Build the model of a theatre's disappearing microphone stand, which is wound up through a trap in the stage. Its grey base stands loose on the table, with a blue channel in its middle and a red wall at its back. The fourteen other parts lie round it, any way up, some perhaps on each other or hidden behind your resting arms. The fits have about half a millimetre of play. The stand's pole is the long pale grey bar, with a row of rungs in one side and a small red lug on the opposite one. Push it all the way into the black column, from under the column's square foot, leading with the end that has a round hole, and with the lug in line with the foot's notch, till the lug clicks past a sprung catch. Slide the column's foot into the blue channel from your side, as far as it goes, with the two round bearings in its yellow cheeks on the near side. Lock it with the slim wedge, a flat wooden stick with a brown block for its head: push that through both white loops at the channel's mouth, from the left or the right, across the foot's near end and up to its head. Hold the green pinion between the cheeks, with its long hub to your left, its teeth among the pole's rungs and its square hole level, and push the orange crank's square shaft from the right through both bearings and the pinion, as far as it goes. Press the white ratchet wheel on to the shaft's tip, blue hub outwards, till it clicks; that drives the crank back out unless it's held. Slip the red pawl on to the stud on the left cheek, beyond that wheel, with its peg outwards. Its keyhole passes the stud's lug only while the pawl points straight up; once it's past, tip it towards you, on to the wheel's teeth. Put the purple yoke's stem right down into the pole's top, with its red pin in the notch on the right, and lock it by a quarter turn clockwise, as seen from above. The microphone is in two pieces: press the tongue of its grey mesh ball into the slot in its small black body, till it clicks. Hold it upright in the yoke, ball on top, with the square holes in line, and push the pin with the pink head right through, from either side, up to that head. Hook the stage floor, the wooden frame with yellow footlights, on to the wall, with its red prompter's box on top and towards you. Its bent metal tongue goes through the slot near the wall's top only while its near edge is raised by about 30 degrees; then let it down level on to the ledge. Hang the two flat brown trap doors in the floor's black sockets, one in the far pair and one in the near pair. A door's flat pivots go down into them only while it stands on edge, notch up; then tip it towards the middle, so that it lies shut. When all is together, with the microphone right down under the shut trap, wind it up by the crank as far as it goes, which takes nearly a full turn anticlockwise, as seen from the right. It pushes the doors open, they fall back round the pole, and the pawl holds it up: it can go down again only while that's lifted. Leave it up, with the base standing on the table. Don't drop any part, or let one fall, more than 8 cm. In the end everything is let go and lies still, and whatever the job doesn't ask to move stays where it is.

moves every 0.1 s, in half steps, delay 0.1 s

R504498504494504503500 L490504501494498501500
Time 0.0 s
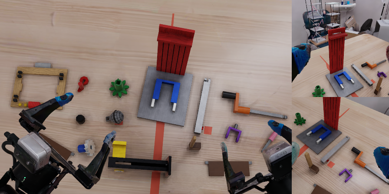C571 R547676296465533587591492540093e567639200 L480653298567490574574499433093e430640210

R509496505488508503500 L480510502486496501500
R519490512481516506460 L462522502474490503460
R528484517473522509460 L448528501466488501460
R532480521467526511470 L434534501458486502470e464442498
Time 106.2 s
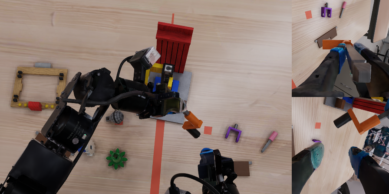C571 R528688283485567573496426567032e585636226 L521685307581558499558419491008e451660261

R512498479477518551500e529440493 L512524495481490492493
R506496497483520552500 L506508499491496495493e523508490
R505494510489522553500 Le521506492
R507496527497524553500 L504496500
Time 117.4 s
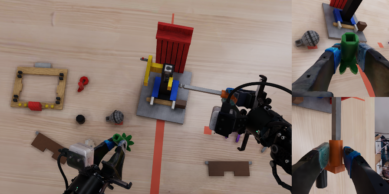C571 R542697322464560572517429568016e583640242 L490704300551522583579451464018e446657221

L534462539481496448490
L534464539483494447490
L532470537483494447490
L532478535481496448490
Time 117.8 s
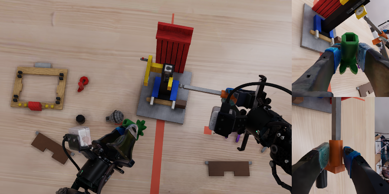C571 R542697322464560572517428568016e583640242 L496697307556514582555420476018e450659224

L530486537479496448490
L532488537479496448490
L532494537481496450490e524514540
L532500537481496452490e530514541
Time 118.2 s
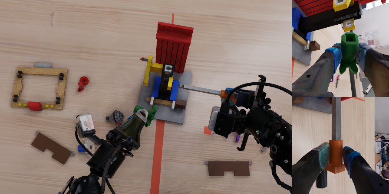C571 R542697322464560572517428568016e583640242 L502694314556506583522403492018e455662230

L530504535486498463490
L524504536489498471490
L509502531494498484490
L502498524499496494490
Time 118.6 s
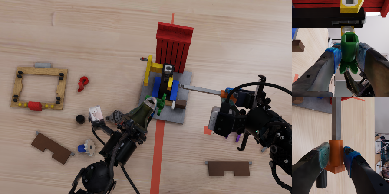C571 R542697322464560572517428568016e583640242 L506696320557501582501400501018e460664236

L499498512
L499498506
L498498504
L498496504e510500497
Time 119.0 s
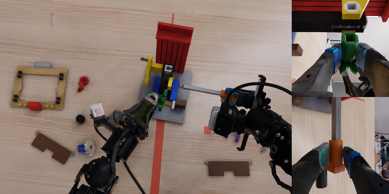C571 R542697322464560572517428568016e583640242 L507696321556501583501400501018e462664237

L498496502
hold
hold
hold
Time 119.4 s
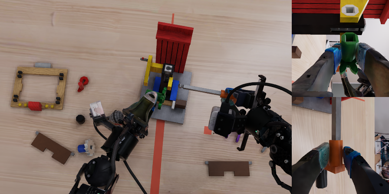C571 R542697322464560572517428568016e583641242 L506695322555500583500400500018e463664238

R496500500 L500500504500502500490
R492500503 L503500508502504500490
R490500503500498502490 L503500510502506500490
R490500505 L501498512502506498490
R496502502 L502498516e519500512
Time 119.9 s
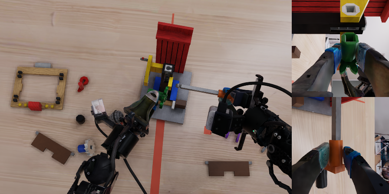C571 R540696322463559572517428568016e582641242 L508695323559499580500400499018e463664239

L500500520e523500512
R504502500 L500496518
R504502500 L495494515
R504502502 L491496511
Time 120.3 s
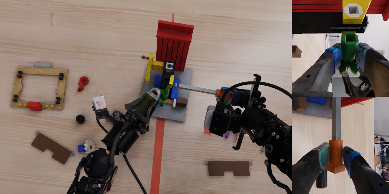C571 R540696322463559572517428568016e582641242 L508696324561499580500400499018e466664241

L491496511500484500490
L491496513500472500490
L495496513500474498490
L505498506500486498490
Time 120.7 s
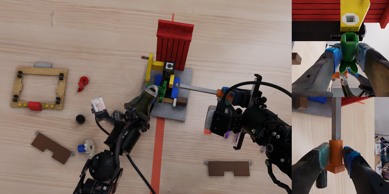C571 R540697322463559572517428568016e582641242 L507695326550499587500400499018e468664240

L503500508500492498490
L503502512
L501502510
L501498508
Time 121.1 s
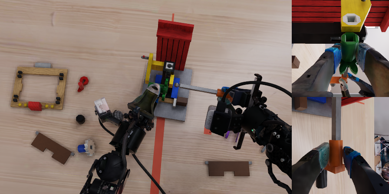C571 R540697322463559572517428568016e582641242 L508695327547499588500400499018e470664240

hold
hold
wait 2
R502500504 L498498502500498500490
R505502508500498500490 L498498502498494502490
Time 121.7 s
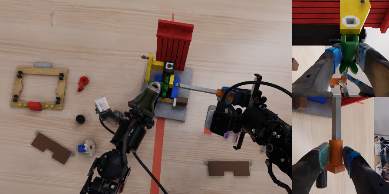C571 R540697323463559572517428568016e582641243 L508695328547499588500400499018e470664241

R505502510 L500500504
R507502511498498500490 L501498508
R503502506 L501502508
R504500504 L501502508e489502513
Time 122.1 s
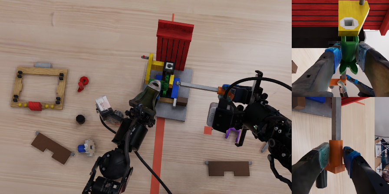C571 R541697324462560571516429569016e582642244 L508695329545500589500400499018e471664241

L501500506e489502509
hold
hold
hold
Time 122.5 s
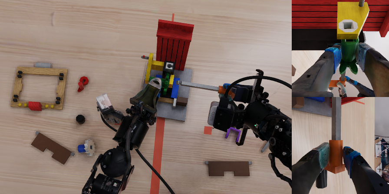C571 R541697324462560571516429569016e582642244 L508695330545499590500400499018e470664242

R496500500
R492500501
R490500501
R490498503
R490498503
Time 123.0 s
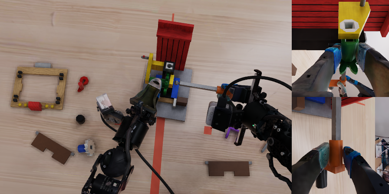C571 R540697324462560570516429569016e581642244 L508695330545500589500400500018e470664242

R488496503
R488498503
R488498503
R492498501
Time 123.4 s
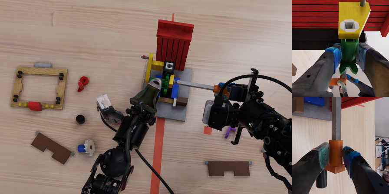C571 R538697325462560571516429569016e581643245 L508695330545500590500400500018e470664242

R494500499
R494500499
R496500498
R496500498
R496500498
R496500498
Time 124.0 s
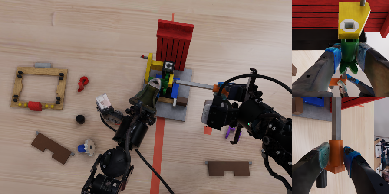C571 R538697325462560571516429568016e580643245 L508695330544500590500400500018e470664242

R496500498
R496500498
hold
hold
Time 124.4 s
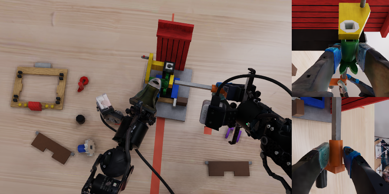C571 R537697325462560571516429569016e580643245 L508695330544500590500400500018e470664243

hold
L500502504500504500490
L503502506502506500490
L501500508
L501500508
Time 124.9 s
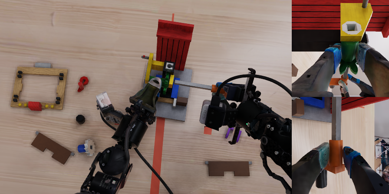C571 R537697325462560571516429569016e580643245 L508696331546500589500400499018e470664244

L503498508
L501500508
L501500506
hold
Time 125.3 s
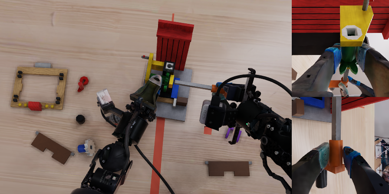C571 R537697325462560571516429569016e580643245 L509695332547499588501400499018e470664246

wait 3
R496500500500502500490
R492500501
R492498501
R490498499
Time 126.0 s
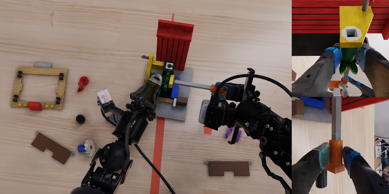C571 R537697325463560571516429569016e580643245 L509695332547499588500400499018e470664246

R488500501
R484500502
R484500502
R482500502
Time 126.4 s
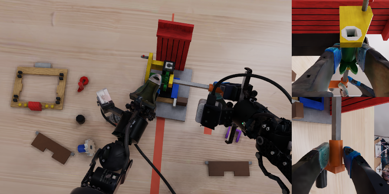C571 R536697326464560571516429568016e579644245 L508695332546499589500400499018e470664246

R476500502
R478500500
R478498500
R476498500
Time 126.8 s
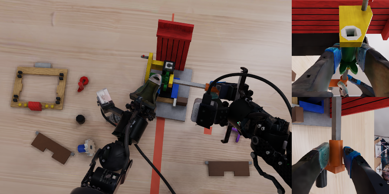C571 R534697326464560571517429568016e578645246 L508695332546499589500400498018e470664246

R476500500
R476500500
R474500501
R476500500
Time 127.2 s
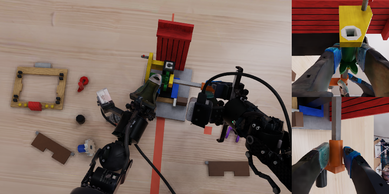C571 R531697327464560572517429568016e577646247 L509695332547499589500400498018e470664246

R476500500
R474500501
R474500501
R474500501
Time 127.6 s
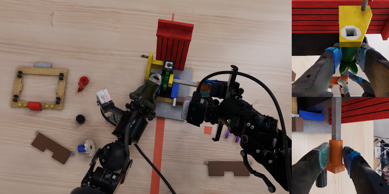C571 R529697327465560572516429568016e576647247 L508695332546499589500400498018e470664246

R472500499
R478500498
R476500498
R474500499
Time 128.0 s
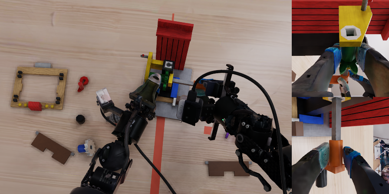C571 R527697328465560572516428568016e575647248 L508695333546499589500400498018e470664246

R476500498
R500500500500500500490
R500500500
hold
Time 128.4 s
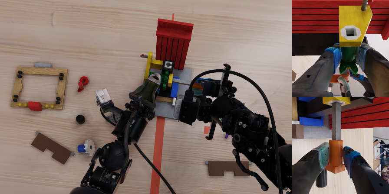C571 R526697328465560572516428568016e574648248 L508695333546499589500400499018e470664246

hold
L502500498500500500514
L502500498500500500509
L500498500500500500506
L496496502
L496496502
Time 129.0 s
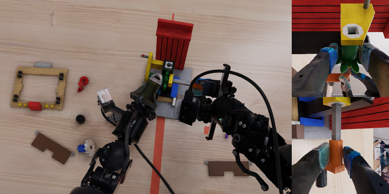C571 R526697328465560572516428568016e574648248 L509696332547500588501400499026e470664246

L496496502
L498496502
hold
R498498500500502498490
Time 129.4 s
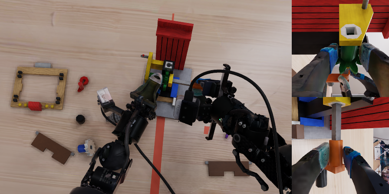C571 R526697328465560572516428568016e574648248 L509695332547499588501400499026e470664246

R498498500499502494490
R494498501
R492498503
R490498503
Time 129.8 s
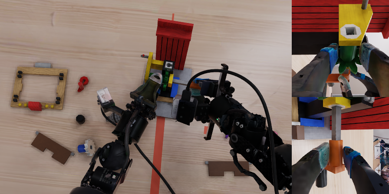C571 R525697328466561572516429568016e574648249 L509695332547499588501400499026e470664246

R492500503
R492500503
R492500503
R496500502
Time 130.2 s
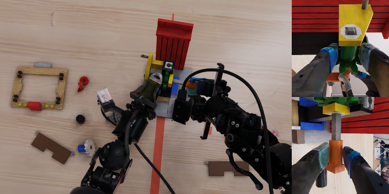C571 R523697328466561572516429568016e573649249 L509695332547499588501400499026e470664246

hold
R502500502
hold
hold
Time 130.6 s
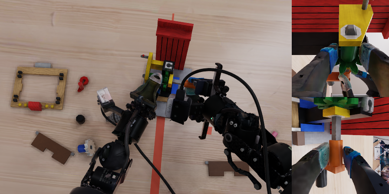C571 R523697328466561572515428568016e573649249 L509695332547499588501400499026e469664245

L490500481
L480500464
R494500503 L477506456
R486500503 L480506464
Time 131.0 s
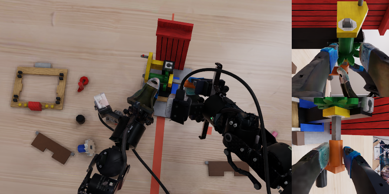C571 R522697328467561572515428568016e572649250 L506695327547499588500400499026e468664241

R484500504 L483500472
R490500501 L490498485
R488500501 L495500494
R484500504
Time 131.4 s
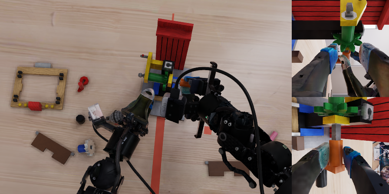C571 R520697329467561572515428568016e571650251 L504696324547500588500400499026e466664237

R482500504500500502490
R484500502
R484500502
R484500502
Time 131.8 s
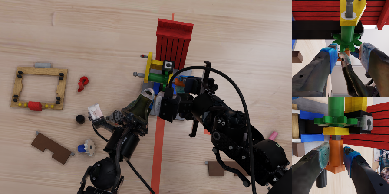C571 R517697329467561572515428568016e569651251 L504695324547499588500400499026e466664237

R488500501
R494500501
R494500501
R494500499
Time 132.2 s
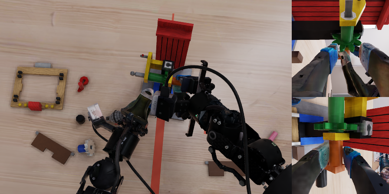C571 R516697330467561572516428568016e568651252 L504695324547499588500400499026e466664237

R494498499
R496500498
hold
R496500498
R496500498
R496500498
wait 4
R498500500500500502514
R498500500500500500511
R500500500500500500508
R506500501
R506500501
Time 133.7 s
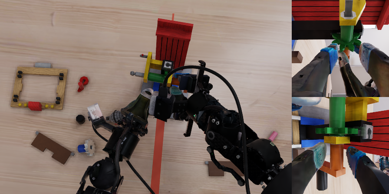C571 R515697329466561572516428568026e568651252 L504695324547499588500400499026e465664236

R506500501
R506500501
R504500502
R506494495 L488490501501500506500
R509490489 L474480501503500512500
R506484475498498500500 L450456501509500525500
R506484461496498498500 L432444501510502537500
R483496453488492501500 L416428501512500543500
